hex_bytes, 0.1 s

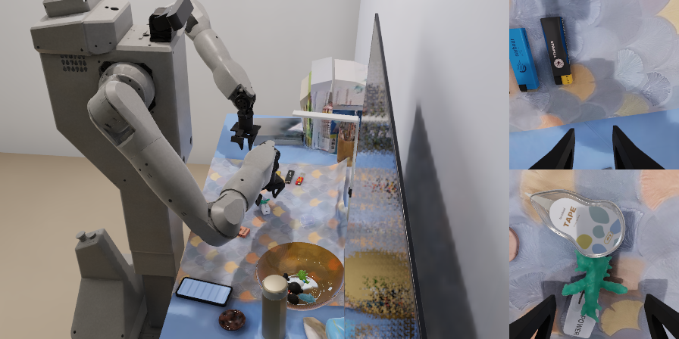R 41 1266 1660, -4 100 8, 85 -1 53, 73. L -33 1202 1911, 1 100 0, -94 1 34, 30. Camera 1304, 0 56 83, 100 0 0

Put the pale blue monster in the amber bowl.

7EF7F783B8008008002DA800800800800800800A5F
